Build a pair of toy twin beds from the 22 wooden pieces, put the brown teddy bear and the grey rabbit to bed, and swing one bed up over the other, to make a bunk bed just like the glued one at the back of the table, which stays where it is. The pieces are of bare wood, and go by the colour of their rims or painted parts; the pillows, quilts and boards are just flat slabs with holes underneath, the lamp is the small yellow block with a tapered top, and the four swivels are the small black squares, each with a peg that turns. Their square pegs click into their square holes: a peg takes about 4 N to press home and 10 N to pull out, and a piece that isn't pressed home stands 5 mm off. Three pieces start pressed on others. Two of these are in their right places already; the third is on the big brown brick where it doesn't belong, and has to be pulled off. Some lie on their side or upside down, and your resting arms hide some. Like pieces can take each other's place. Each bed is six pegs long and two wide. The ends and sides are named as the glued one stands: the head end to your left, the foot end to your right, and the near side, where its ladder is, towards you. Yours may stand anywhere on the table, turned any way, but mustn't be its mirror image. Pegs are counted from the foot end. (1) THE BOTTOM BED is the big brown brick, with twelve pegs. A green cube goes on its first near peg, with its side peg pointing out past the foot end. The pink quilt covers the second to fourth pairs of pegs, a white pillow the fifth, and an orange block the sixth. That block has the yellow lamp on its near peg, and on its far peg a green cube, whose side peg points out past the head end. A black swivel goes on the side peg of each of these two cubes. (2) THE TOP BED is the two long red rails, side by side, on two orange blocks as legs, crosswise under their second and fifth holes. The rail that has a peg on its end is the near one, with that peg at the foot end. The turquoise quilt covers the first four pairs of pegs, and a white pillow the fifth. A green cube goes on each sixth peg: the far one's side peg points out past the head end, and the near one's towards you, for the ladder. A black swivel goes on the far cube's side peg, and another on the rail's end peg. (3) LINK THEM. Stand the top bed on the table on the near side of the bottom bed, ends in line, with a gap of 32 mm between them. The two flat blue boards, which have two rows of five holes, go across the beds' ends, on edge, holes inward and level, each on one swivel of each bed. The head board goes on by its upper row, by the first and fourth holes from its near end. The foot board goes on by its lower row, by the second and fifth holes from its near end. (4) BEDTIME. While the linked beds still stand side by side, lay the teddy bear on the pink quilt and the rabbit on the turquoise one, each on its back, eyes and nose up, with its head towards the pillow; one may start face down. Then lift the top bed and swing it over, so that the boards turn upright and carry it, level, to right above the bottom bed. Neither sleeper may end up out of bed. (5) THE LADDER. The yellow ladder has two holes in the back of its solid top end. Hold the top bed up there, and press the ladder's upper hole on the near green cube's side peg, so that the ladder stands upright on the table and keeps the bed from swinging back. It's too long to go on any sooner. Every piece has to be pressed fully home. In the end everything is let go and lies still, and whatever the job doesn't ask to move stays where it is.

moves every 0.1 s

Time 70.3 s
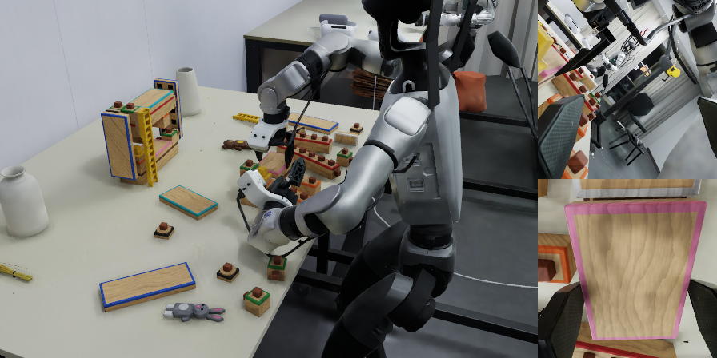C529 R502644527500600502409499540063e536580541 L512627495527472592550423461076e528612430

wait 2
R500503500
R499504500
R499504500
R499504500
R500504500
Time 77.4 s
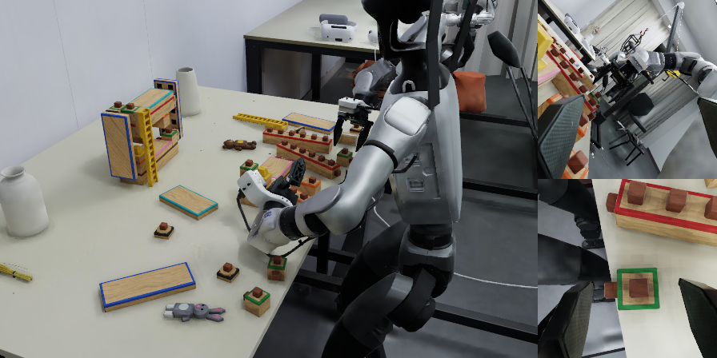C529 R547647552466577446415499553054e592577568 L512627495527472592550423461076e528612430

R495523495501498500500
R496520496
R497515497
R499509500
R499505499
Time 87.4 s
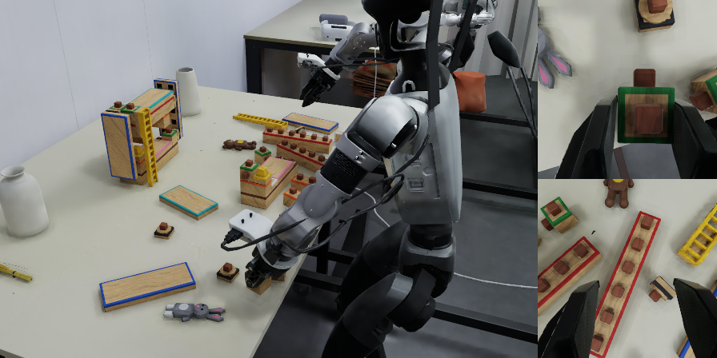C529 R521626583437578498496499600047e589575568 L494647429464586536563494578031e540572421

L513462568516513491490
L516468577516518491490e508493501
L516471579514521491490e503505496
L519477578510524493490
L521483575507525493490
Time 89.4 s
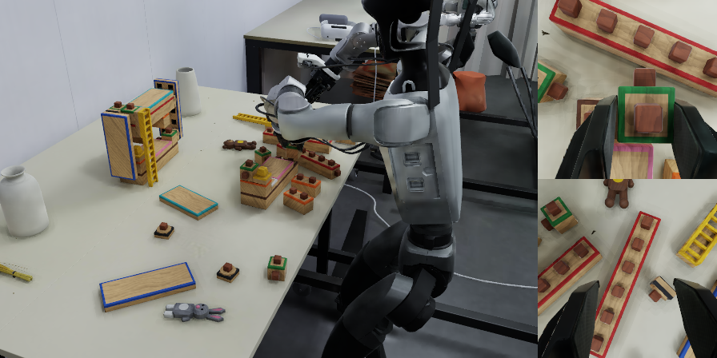C529 R521626583437578498496499600047e589575568 L516644544520587545592499461031e513595481

L497495503
L497495502
L497495502
L498495502
L498496502
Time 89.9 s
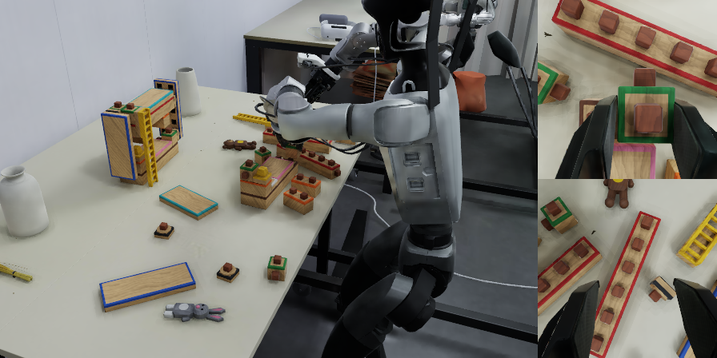C529 R521626583437578498496499600047e589575568 L516644544520587546592500460031e513595481

L498496502
L499497501
hold
hold
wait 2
L499501498
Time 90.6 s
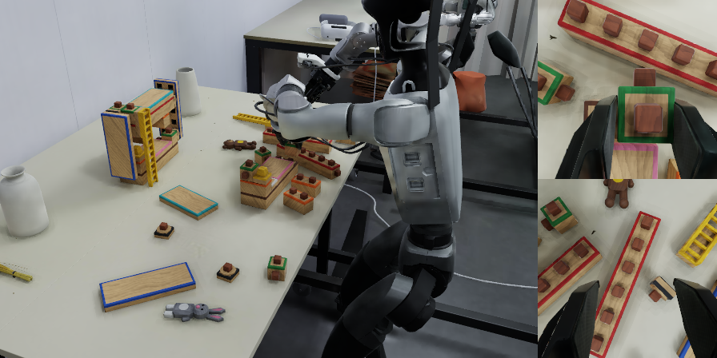C529 R521626583437578498496499600047e589575568 L515643544519586546592501460031e513594481

L499502497
L498503495500501501490
L498505493
L497506492
L499506493
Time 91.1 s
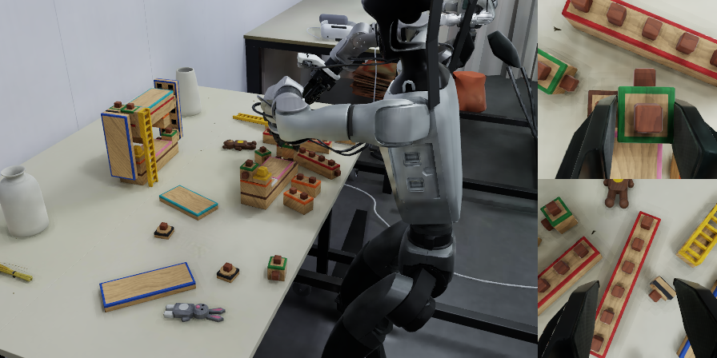C529 R521626583437578498496499600047e589575568 L514643542518586547592502460031e512594479

L500504496
L501504497
L501504498
L502504498
L501504498
L501504498
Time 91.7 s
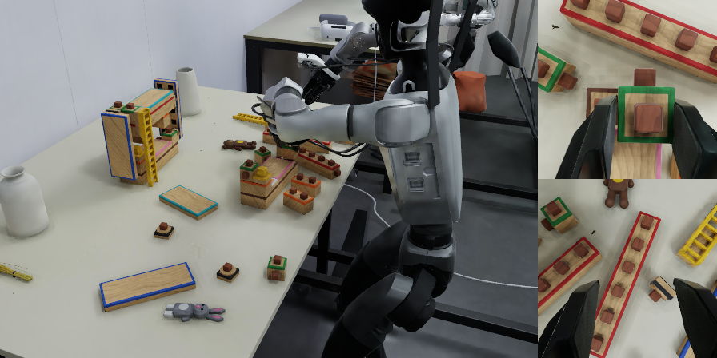C529 R521626583437578498496499600047e589575568 L514644542519586547591502460031e512594478

L501503498
L500502499
hold
hold
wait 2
L500502500499501500490
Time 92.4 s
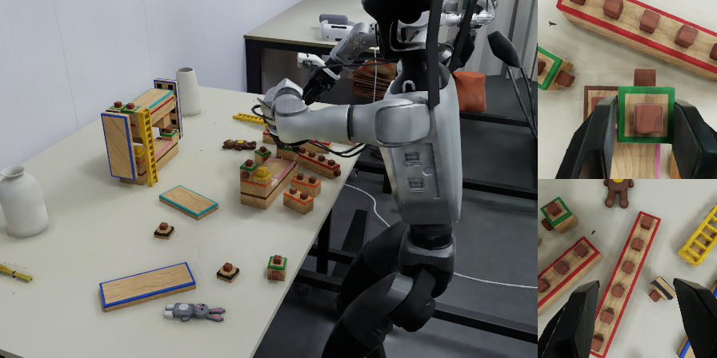C529 R521626583437578498496499600047e589575568 L514644541519587546591502460031e512595478

L500503500
L500504500
L500503500
L501504500
L501504500
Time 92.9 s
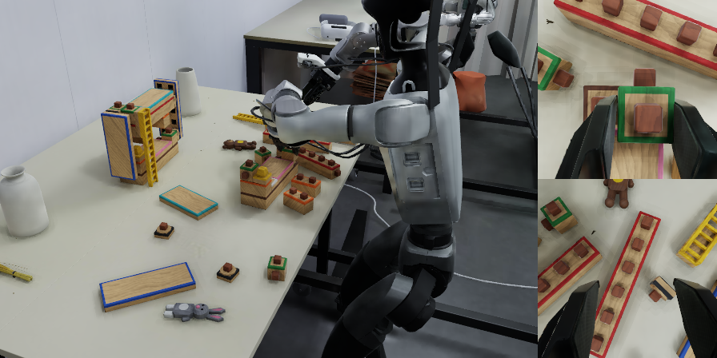C529 R521626583437578498496499600047e589575568 L514646541519587546591501459031e512595478

L501503500
hold
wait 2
L500508498499500500490
L500514496498499500490
L500514495497499500490
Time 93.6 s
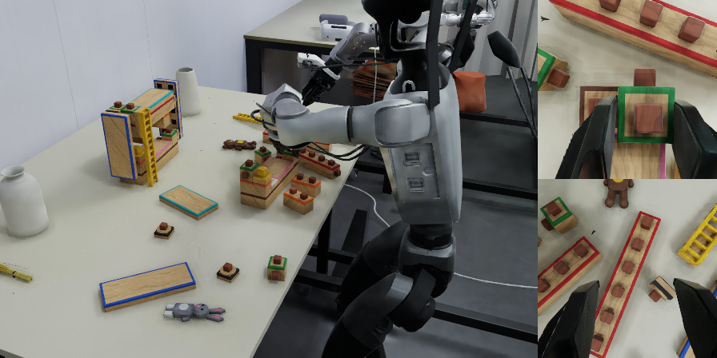C529 R521626583437578498496499600047e589575568 L514648541520587546591501459031e512596478

L500513493496498500490
L500510494496499500490
L500509494496499500490
L500509494496499500490
L500509494497499499490
L500504498499499500490
L500499502501500501490
L500500501500500500514
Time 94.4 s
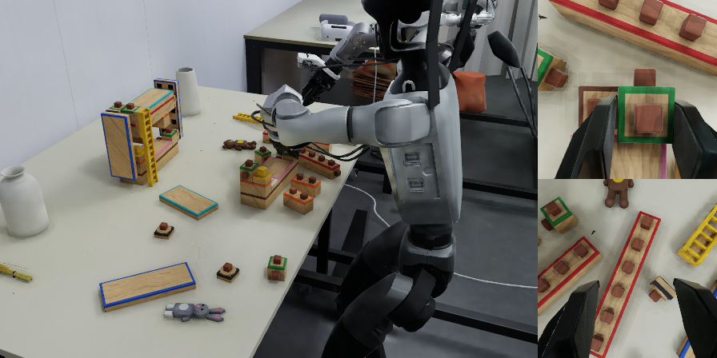C529 R521626583437578498496499600047e589575568 L514648541520587545591501458032e512597478

L500501501500500500511
L500501501500500500509
hold
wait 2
L499491498
L498483497
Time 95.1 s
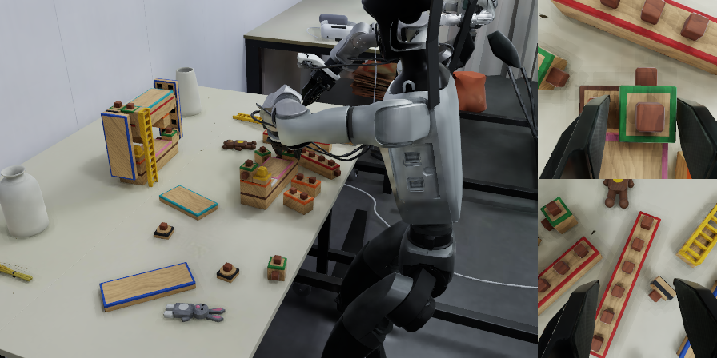C529 R521626583437578498496499600047e589575568 L513648541519587545591502459042e512596478

L499475496
L501472497
L502481498
L502490499
L502495500
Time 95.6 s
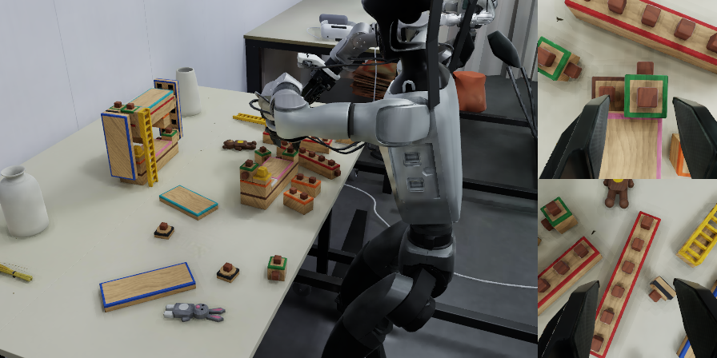C529 R521626583437578498496499600047e589575568 L512641540518588545591502459042e511592477

L501495501
L501495501
L501495501
L501496501
L500497501
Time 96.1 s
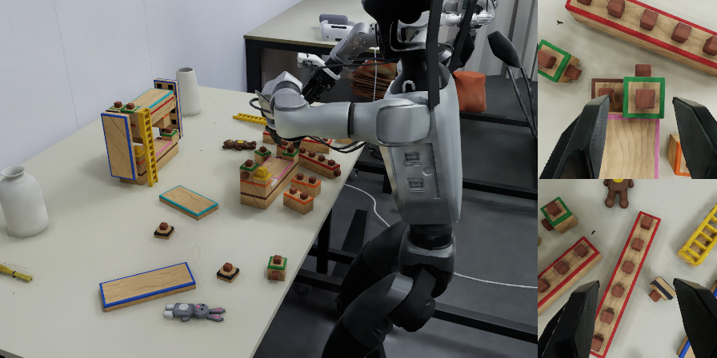C529 R521626583437578498496499600047e589575568 L513640540519587545591502459042e511592477

hold
hold
hold
hold
L502495495499509503500
L504489491498518506500
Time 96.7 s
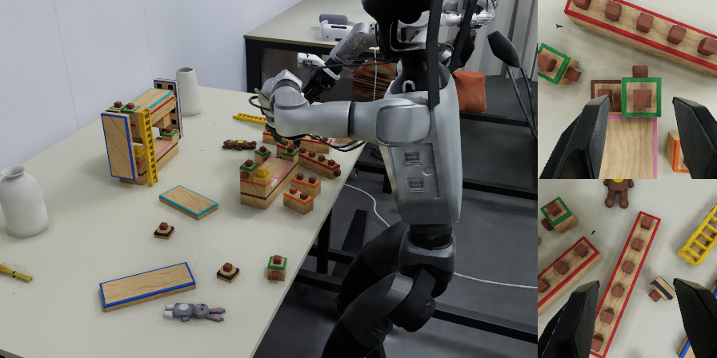C529 R521626583437578498496499600047e589575568 L513638539520587544589503454042e511590476

L507488482496534513500
L510490477494545517500
L511497473493551519500
L511503472493553519500
L510511471493553519500
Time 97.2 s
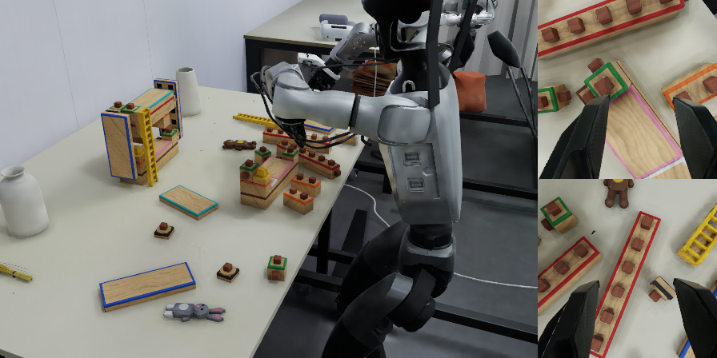C529 R521626583437578498496499600047e589575568 L518634530522595523538514409042e510582474

L509515471493553519500
L509524471493553520513
L507529472493553520513
L506530477494544517507
L505529482495535513500
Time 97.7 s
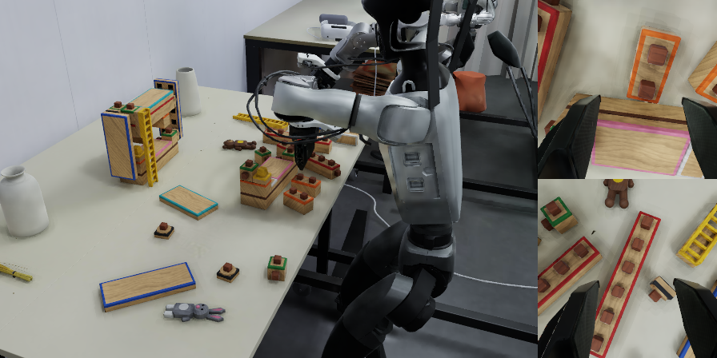C529 R521626583437578498496499600047e589575568 L521643519504600504463505407054e510582474

L503520489497519507500
L501512494498509503500
L501506497
L502505498
L501504498
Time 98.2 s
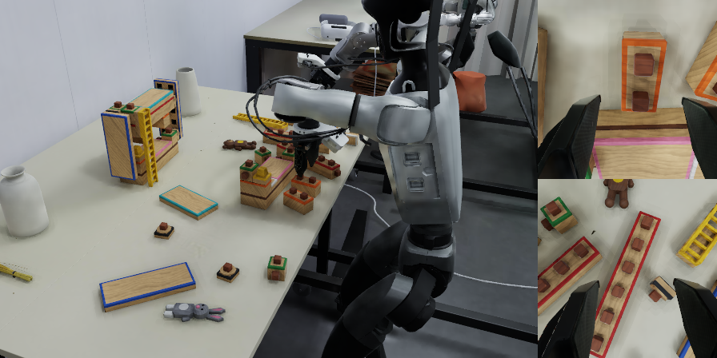C529 R521626583437578498496499600047e589575568 L521646517500600502452502412054e510583475

L502504498
L501503498
L501502499
hold
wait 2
L500507500
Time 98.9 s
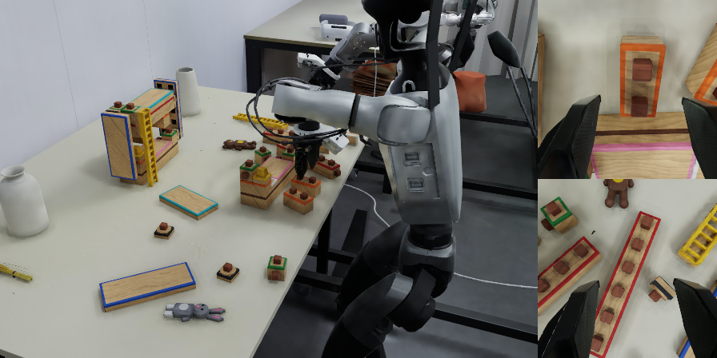C529 R521626583437578498496499600047e589575568 L522647517501600501452501412054e510584475

L500513500
L499521501
L497524501
L497520501
L497515501
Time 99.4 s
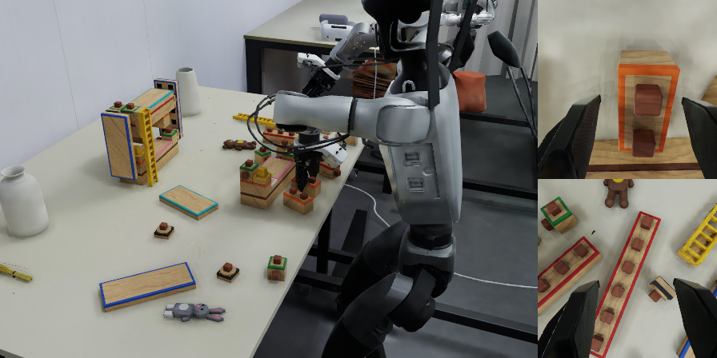C529 R521626583437578498496499600047e589575568 L522656517501600501452502413054e511588476

L497508501
L498505500
L499502500
hold
L500500501500500500460
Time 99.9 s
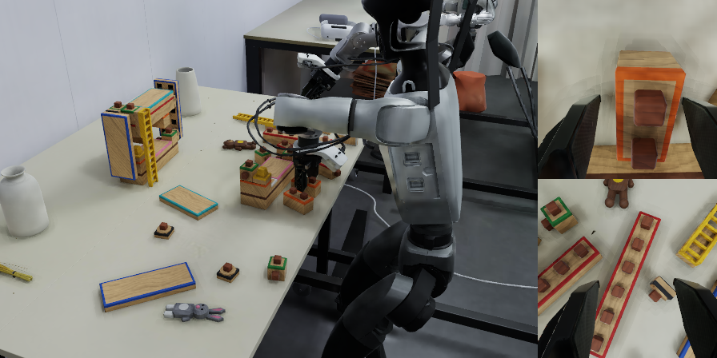C529 R521626583437578498496499600047e589575568 L522658517501600501452501412047e511590477

L500500500500500500460
L499500500500500500461
L499500500500499500470
L499500500500499500470
L499500500500499500470
L500494500
L501488501
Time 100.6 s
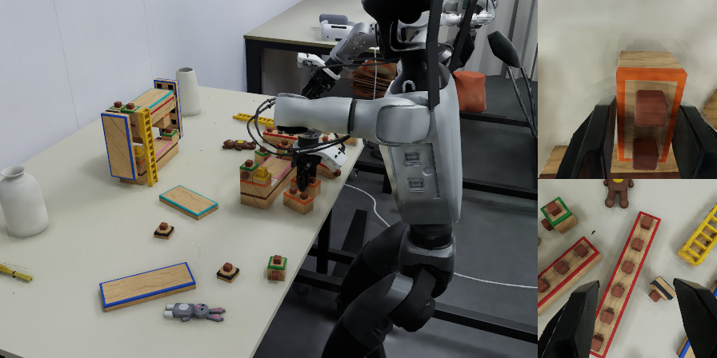C529 R521626583437578498496499600047e589575568 L521657517500600501452501412032e511590477

L510483509500496500490
L520481518500493499490
L520490518500493499490
L515499514501494499490
L505502507501496500490
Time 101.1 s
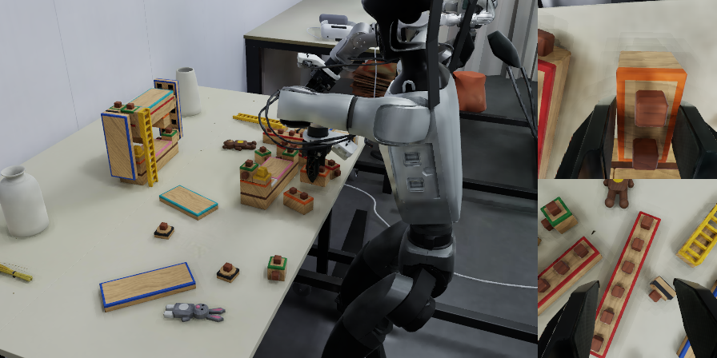C529 R521626583437578498496499600047e589575568 L527654522500600501458501409032e513588482

L502501504
L501499502
L502499501
L502499501
L502499501
L502499501
L502499501
hold
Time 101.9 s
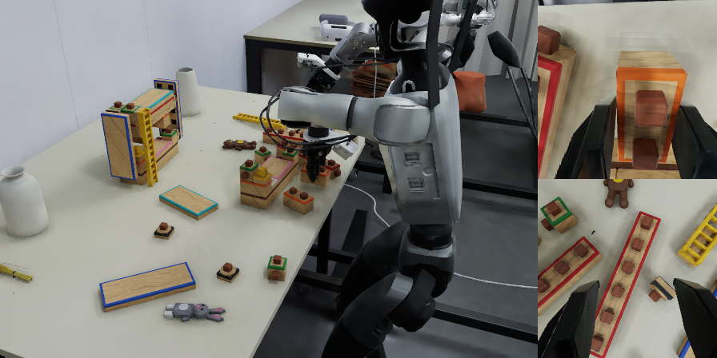C529 R521626583437578498496499600047e589575568 L528654523500600502460502409032e513589482

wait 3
L500503500
L500506500
L500508500
L499510500
L498508500
L497505500
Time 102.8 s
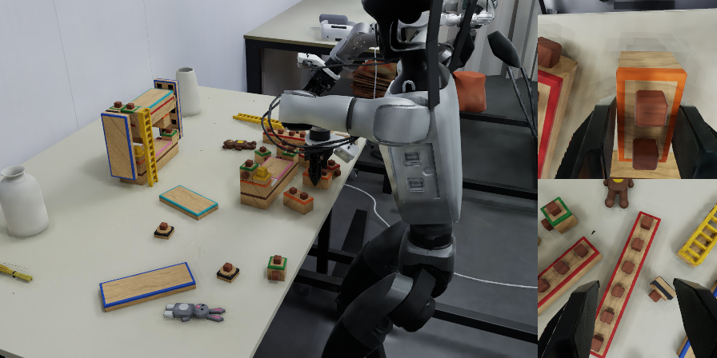C529 R521626583437578498496499600047e589575568 L529656523502600501460502408032e514591483

L497504499
L498505499
L498505499
L497504500
L497503500500501502514
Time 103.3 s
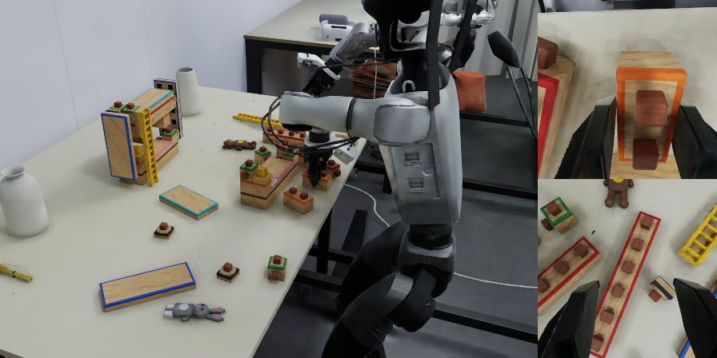C529 R521626583437578498496499600047e589575568 L529657523501600502460502408032e514591483

L498502499500501502511
L498502499500501501509
L498502499
L498501499
L498501499
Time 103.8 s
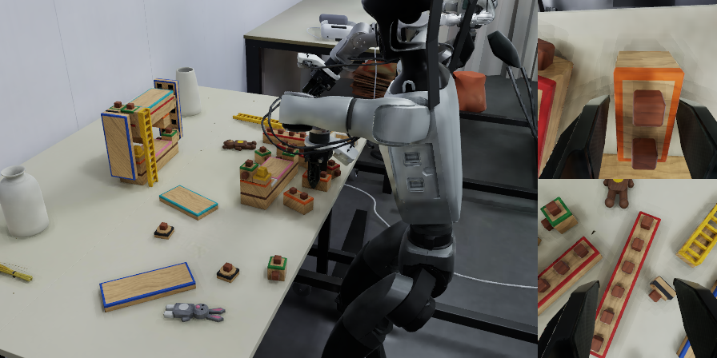C529 R521626583437578498496499600047e589575568 L528658523500600502459502409042e513591483

L499493499
L499485500
L496472492500504499500
L493463484501508498500
L482469461500517498513
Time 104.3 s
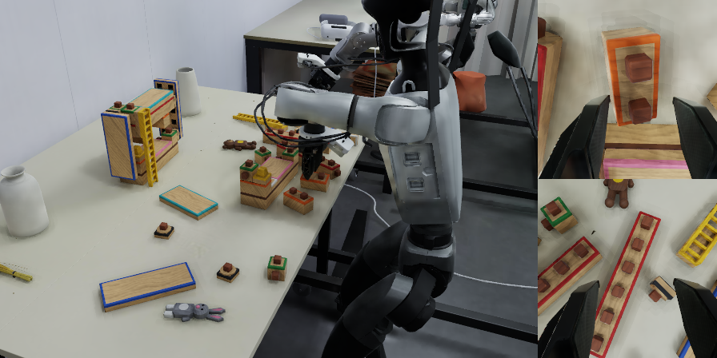C529 R521626583437578498496499600047e589575568 L524649519500600503456502410044e511586477

L476479445500526499513
L478495445499526500507
L485505454497524501500
L495507475498514500500
L498504489499507500500
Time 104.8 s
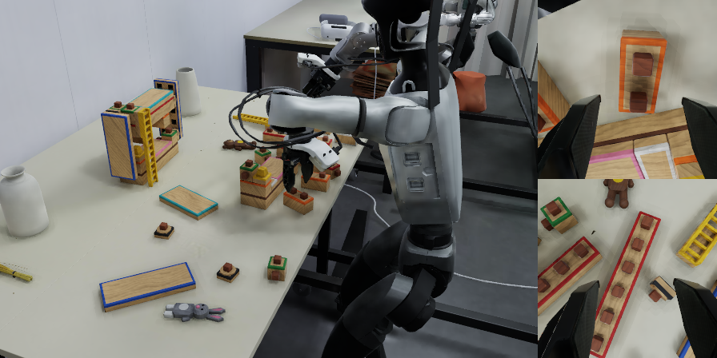C529 R521626583437578498496499600047e589575568 L516647500500600501433501426054e509582460

L502501498
hold
L502501499
hold
hold
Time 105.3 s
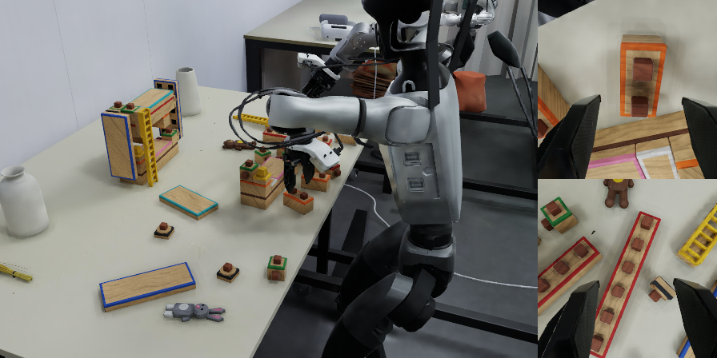C529 R521626583437578498496499600047e589575568 L516647500501600501431501427054e508582460

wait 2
L500506500
L500513500
L499520500
L499524501
L499520502
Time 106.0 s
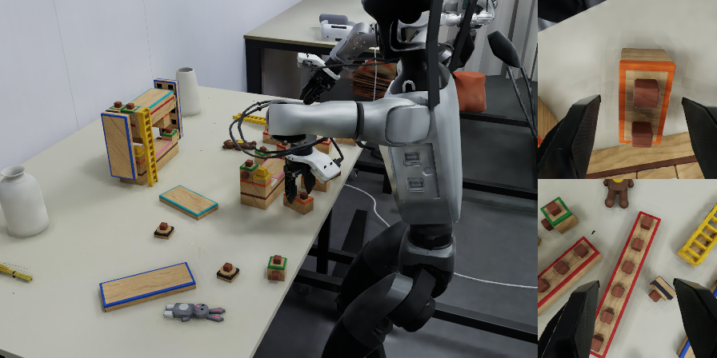C529 R521626583437578498496499600047e589575568 L517654499502600501431502427054e508586460

L498515502
L498508502
L499505501
L500502501
hold
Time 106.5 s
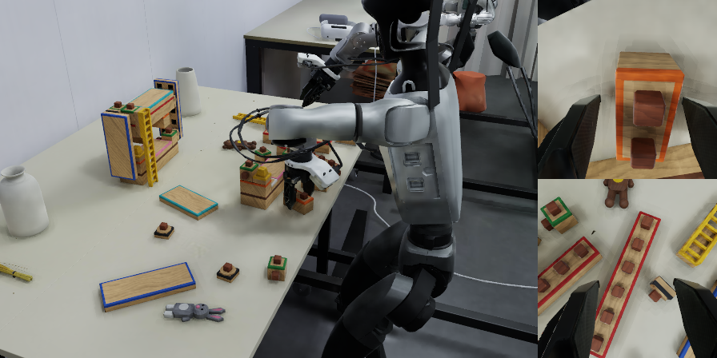C529 R521626583437578498496499600047e589575568 L517657500501600501432501427054e508589461

L500501501499501500460
L500501501499501500460
L500501500500500500461
L500500500500500500470
L500500500500500500470
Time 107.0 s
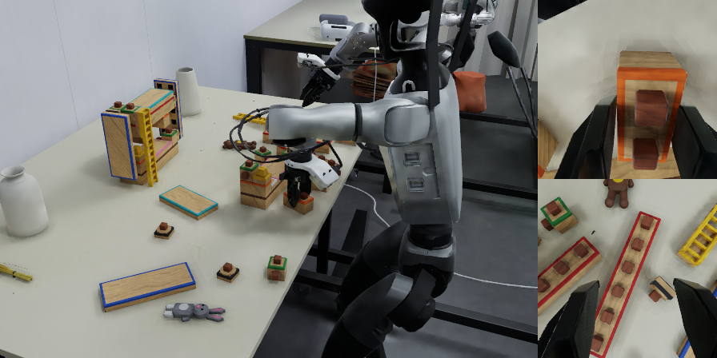C529 R521626583437578498496499600047e589575568 L517657500501600501431501427032e508588462

L500500500500500500470
L500494500
L500489500
L502483501501492500490
L505480503501485500490
L507486503501474500490
L509492503501468499490
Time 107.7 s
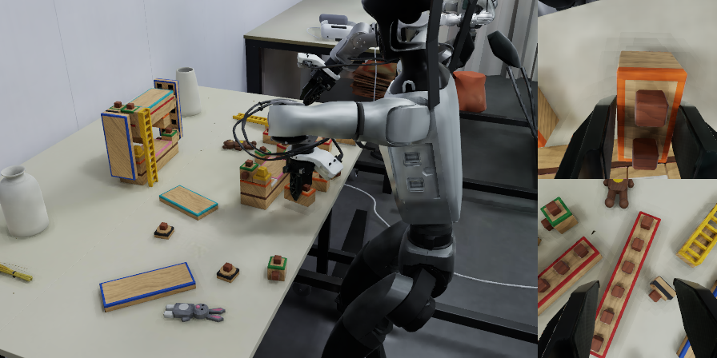C529 R521626583437578498496499600047e589575568 L518652500500600501447501415032e508586460

L507500502501474499490
L504505502501484499490
L501504501500494500490
L501502501
L501500501
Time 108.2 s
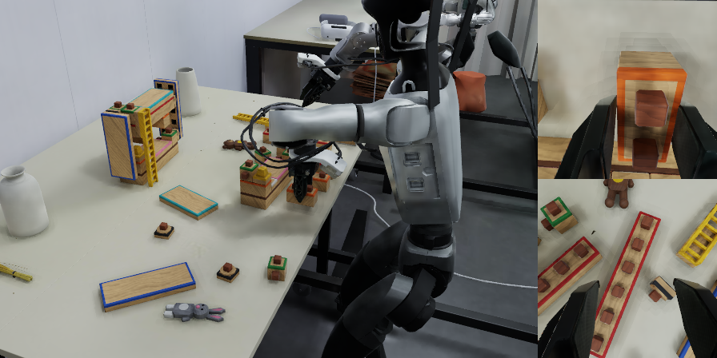C529 R521626583437578498496499600047e589575568 L519654500500600501464501407032e508588459

hold
hold
L501503501
L501506500
L501508500
L500508501
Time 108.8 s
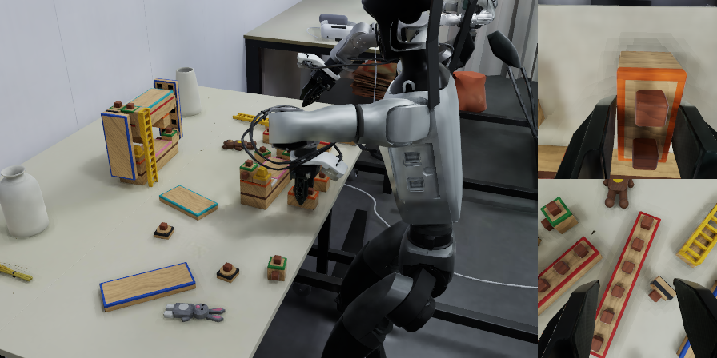C529 R521626583437578498496499600047e589575568 L519655500501600500464500407032e508589459

L500506502
L499504501
L499503501
L500503501
L500503501
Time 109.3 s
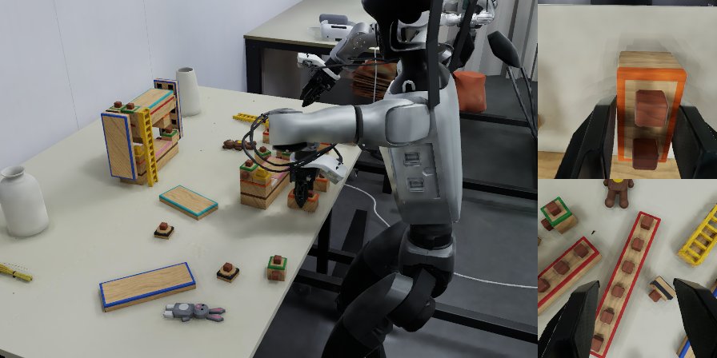C529 R521626583437578498496499600047e589575568 L519657500500600500464500407032e508590460

L500503500
hold
hold
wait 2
L499501500500500500514
L500501500500500499511
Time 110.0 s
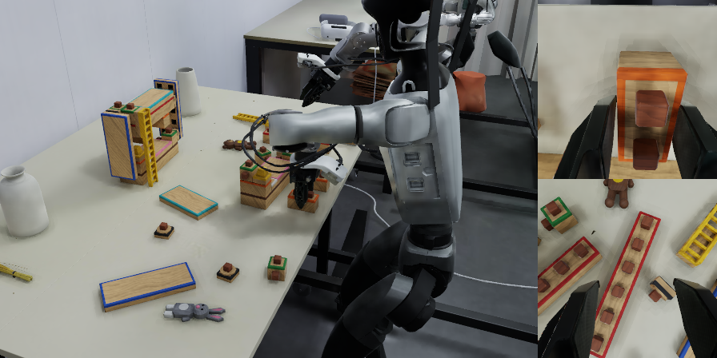C529 R521626583437578498496499600047e589575568 L519658500500600500464501407037e508591460

L500500500500499499509
hold
hold
hold
L501490500
L502481500
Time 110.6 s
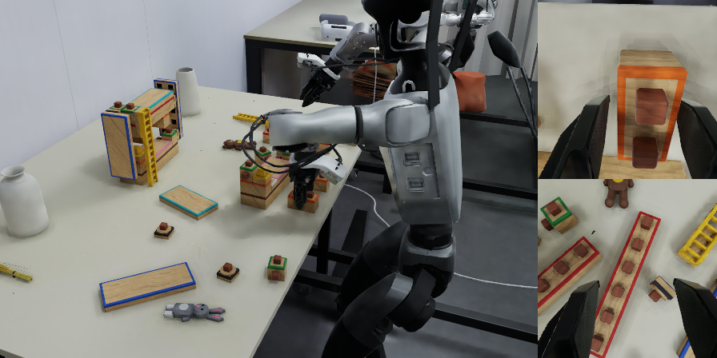C529 R521626583437578498496499600047e589575568 L519656500501600501465501406042e508590460

L502475500
L501473500
L501482500
L501492500
L501498500
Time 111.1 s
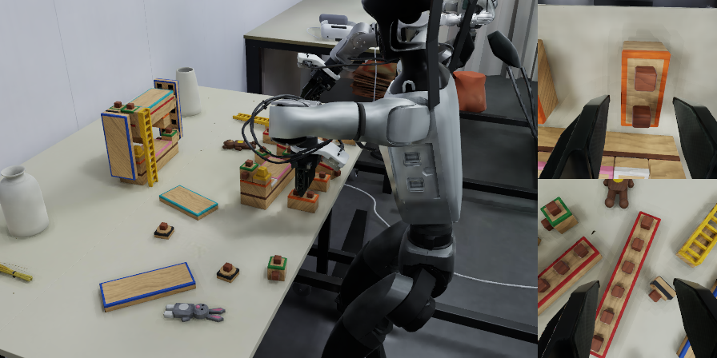C529 R521626583437578498496499600047e589575568 L520649500501600501465501406042e508586458

hold
hold
L499498501
L499499501
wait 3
R498511499499506498500
R496522497499513495500
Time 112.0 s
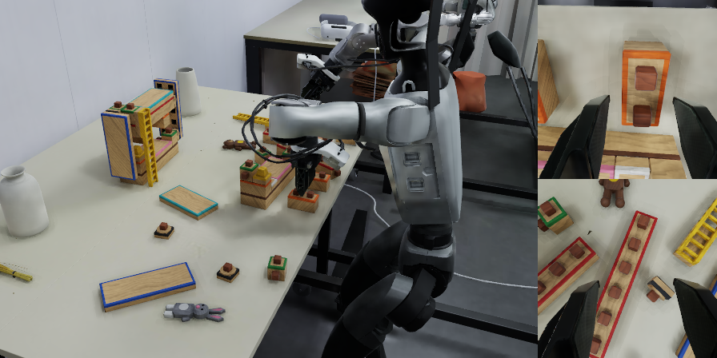C529 R520628583438578502500498600047e588577569 L520649500501600501465501407042e508586458

R494536494497521491500
R494543492496526489500
R496537493496523490500
R498526497498518493500
R496511500500513497500
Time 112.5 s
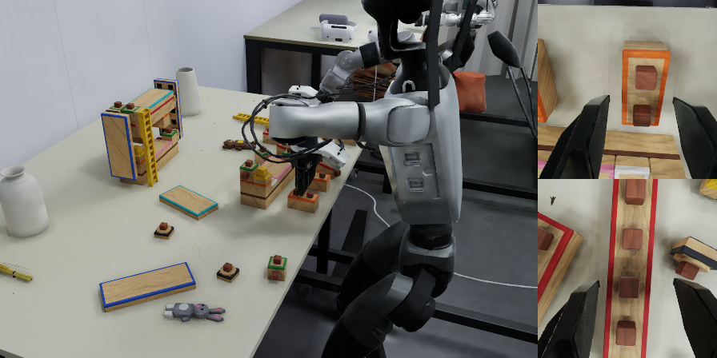C529 R521648579456588515530499595047e581587571 L520649500501600501465501406042e508586458

R483494501501509503500
R489493501501505502500
R494492503501502502500
R498495501
R499498499
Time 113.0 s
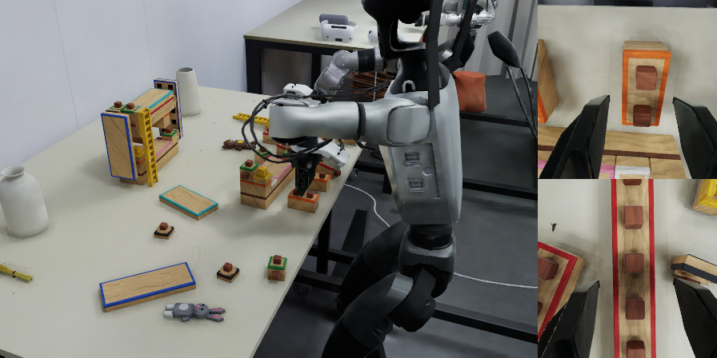C529 R518646580455587519536499593047e579593571 L520649500501600501465501407042e508586458

R499498499
R499498499
hold
hold
R498505500 L496492495503492499500
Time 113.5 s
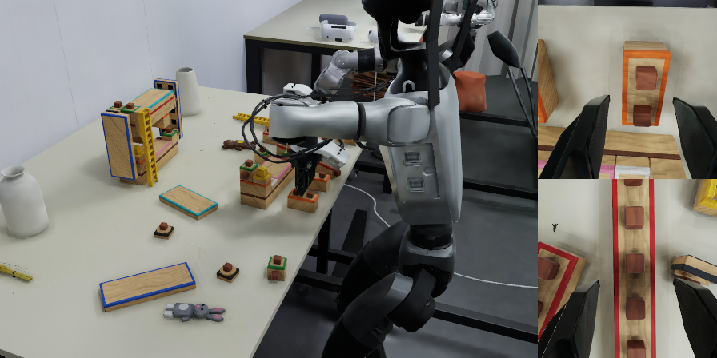C529 R518646580455587518536499593047e579594571 L520649500501600501466501406042e509585456

R497512501 L493485491505483496500
R496520503 L489475483510467492500
R496526503 L487471479514457489500
R497522505e496520496 L485471476516451488500
R498516505e498519496 L487474477517452487500
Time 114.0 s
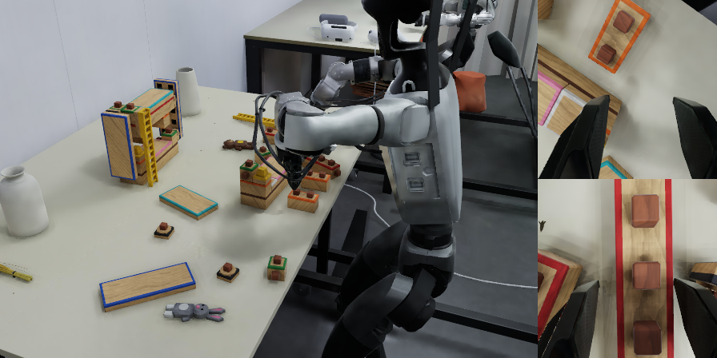C529 R516655580455588517536500593047e577599570 L512638491505598521523519405042e516581438

R499507506 L485477477517451487500
R498501506 L485479478517451487500
R500502502 L484483478517451487500
R500502500 L482485477517450487500
R500501500501500500460 L480488475517449487500
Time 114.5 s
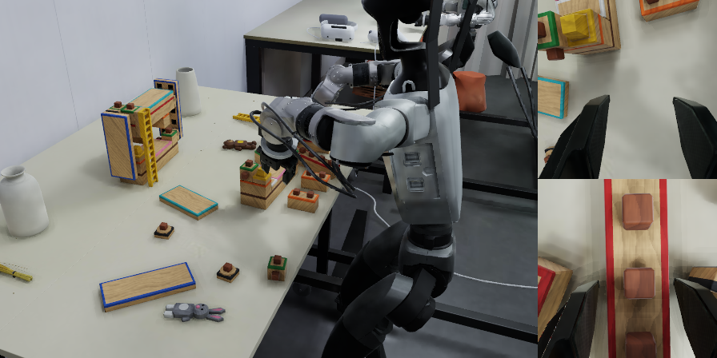C529 R516656581455587519537499593040e577602570 L503628480494589546585529455042e532577423

R500501500501500500460 L480490475517449487500
R500501499500499500467 L478494473516448487500
R500501499500499500469e502508498 L478497472516448487500
R500501499500500500469e501509498 L479502471516448486500
R501502499500500500469 L479506469516447486500
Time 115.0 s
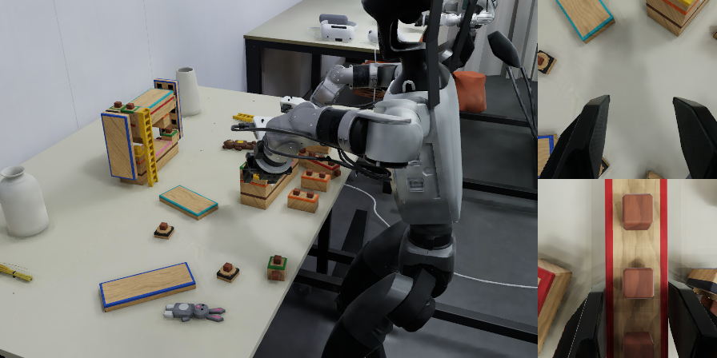C529 R516656581454587519537499593031e577603569 L493625469467578553593516534042e543575418

L483509474513456488500
L487511478510464489500
R501495499 L494509486506480493500
R502488499 L498506491503490496500
R505469499499491500490 L500504494500496498500
